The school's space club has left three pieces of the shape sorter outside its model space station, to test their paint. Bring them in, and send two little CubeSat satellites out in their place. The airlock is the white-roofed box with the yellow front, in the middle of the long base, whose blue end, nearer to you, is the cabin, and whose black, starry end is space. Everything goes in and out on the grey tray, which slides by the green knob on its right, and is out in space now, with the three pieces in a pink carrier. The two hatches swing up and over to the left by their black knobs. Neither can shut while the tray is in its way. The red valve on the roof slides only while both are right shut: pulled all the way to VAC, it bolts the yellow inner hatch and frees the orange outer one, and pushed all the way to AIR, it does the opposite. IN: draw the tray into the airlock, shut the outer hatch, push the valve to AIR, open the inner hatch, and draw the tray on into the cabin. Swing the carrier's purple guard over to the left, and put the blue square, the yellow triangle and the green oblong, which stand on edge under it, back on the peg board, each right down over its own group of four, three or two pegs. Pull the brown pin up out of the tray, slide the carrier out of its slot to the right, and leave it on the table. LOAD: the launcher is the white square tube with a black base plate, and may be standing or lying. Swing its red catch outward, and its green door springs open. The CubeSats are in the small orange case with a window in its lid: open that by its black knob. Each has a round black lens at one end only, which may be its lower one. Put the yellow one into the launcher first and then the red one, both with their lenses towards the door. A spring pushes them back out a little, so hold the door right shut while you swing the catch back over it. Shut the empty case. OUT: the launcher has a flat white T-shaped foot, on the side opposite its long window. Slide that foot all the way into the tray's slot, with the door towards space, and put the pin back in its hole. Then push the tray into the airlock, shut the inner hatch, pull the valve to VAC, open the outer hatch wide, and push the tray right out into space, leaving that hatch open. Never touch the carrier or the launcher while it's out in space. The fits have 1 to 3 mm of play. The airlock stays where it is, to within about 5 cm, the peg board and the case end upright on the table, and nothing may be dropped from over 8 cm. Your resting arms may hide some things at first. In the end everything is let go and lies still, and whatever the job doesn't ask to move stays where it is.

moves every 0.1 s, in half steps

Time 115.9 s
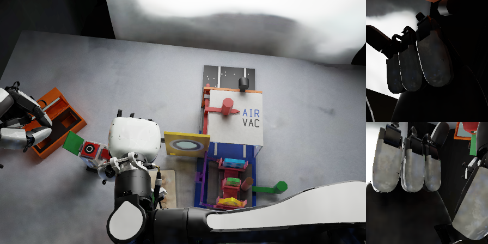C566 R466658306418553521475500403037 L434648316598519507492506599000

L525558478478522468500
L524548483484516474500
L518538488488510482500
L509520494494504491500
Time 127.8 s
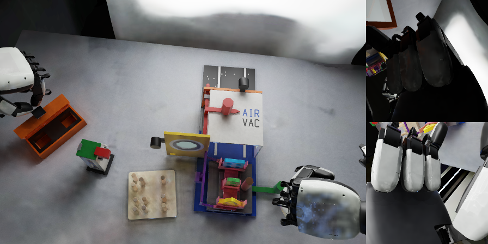C566 R560651284499600497599500488044 L418659333541581459571500570000

L548498455
L545510456
L541518458
L527514472
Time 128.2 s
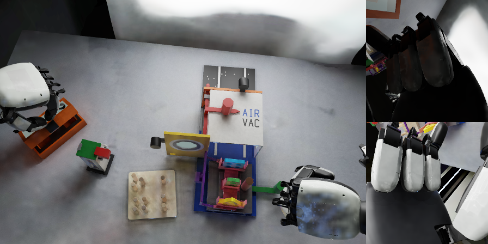C566 R560651284499600497599500488044 L427661324541581459571499570000

L520518478
L516522484
L517522483
L516520484
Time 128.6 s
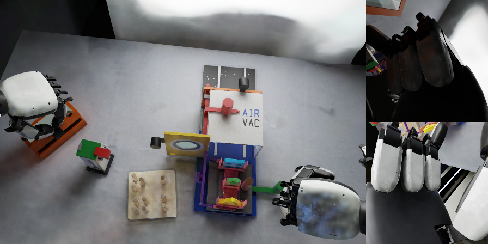C566 R560651284499600497599500488044 L430664322541582459571499570000

L512518486
L508516488
L507516490
L507518490
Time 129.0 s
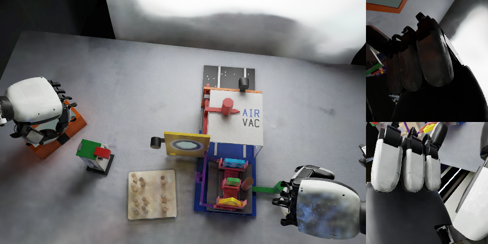C566 R560651284499600497599500488044 L431666320541581459571499570000

L508518491
L507516490
L505510493
L502506497
